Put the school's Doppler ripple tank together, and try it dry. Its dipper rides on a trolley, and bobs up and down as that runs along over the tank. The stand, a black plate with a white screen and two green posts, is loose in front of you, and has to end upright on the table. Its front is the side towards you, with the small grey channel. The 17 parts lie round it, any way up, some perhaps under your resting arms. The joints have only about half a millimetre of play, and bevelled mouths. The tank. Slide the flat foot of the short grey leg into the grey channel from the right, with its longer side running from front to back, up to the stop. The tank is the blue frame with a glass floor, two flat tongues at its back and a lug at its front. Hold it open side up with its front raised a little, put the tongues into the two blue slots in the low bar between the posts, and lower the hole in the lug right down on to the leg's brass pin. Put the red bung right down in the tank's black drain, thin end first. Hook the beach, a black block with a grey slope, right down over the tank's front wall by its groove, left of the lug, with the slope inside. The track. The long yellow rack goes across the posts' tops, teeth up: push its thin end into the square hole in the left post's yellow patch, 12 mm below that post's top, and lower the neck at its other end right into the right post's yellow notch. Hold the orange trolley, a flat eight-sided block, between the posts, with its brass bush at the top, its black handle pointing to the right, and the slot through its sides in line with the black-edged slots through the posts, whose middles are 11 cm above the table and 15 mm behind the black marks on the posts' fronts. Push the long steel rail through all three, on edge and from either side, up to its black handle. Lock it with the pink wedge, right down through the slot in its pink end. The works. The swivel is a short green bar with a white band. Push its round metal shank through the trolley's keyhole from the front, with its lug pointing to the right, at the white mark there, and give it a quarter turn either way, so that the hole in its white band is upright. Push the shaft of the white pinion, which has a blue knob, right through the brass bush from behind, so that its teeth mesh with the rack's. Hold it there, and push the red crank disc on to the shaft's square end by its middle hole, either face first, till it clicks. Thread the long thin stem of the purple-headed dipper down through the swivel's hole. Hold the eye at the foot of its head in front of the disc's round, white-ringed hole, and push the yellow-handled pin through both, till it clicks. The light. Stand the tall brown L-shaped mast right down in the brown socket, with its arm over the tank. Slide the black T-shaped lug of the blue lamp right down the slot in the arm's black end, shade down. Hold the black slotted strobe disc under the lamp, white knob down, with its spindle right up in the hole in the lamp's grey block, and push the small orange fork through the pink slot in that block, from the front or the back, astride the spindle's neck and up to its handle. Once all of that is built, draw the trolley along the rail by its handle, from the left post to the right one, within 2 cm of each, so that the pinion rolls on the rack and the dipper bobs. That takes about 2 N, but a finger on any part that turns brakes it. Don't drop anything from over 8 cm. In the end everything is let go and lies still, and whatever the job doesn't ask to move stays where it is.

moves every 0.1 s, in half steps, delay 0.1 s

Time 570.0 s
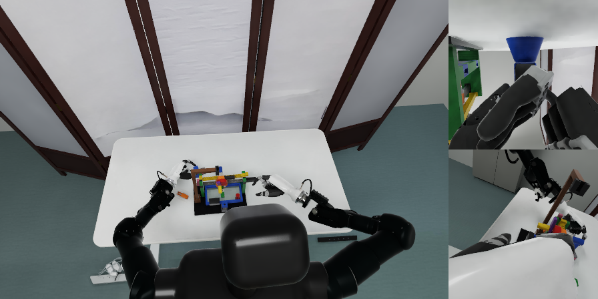C555 R530742365408534482471469591034e625697308 L465783414592525530470498595034e417729316

hold
hold
L500500500500498500463
L500500500500498500463
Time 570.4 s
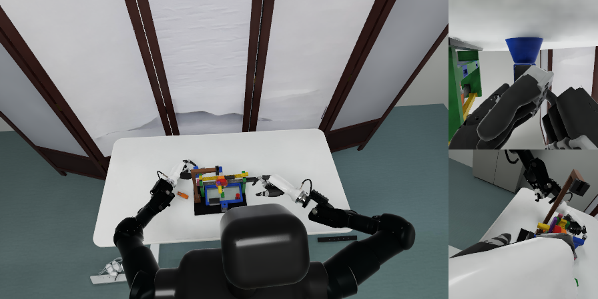C555 R530742365408534482471469591034e625697308 L465783414592525530470498595028e418729316

L499500498500500500483
L497502500500500500483
L497502500500500500483
hold
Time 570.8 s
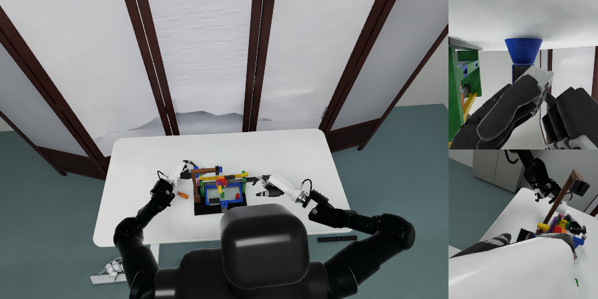C555 R530742365408534482471469591034e625697308 L465783414592525530470498595023e417729316

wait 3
R492510499493500498500 L488474494
R484518500489502496500 L474446490
R482514497490502498500 L467442494
R469526497479504494500 L462462482502500499490
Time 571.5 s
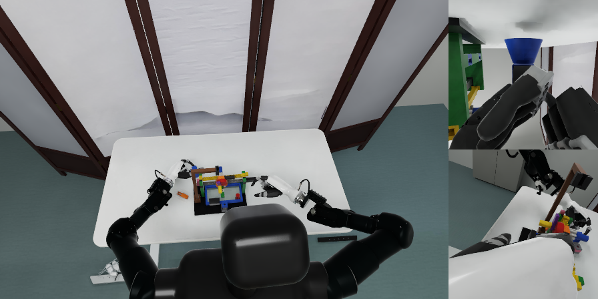C555 R529745365408534481471474592034e624698309 L463778412592525529470499595023e412726314

R458542499470504488500 L461478468501500494490
R454536494472502492500 L452490454501500494490
R459530494477502493500 L450496445500502497490
R462530495479500494500 L449498444
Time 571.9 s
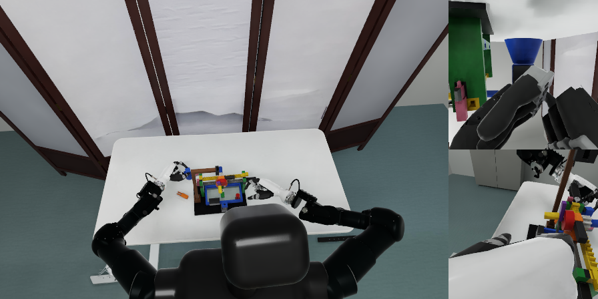C555 R522753365409536478475495597034e620699314 L456774404593522528471499596023e404722308

R469524497482500494500 L455494441500502497490
R473520499485502494500 L462490438
R477518501486502496500 L465492435499504498490
R482512500490500498500 L477490434499506498490
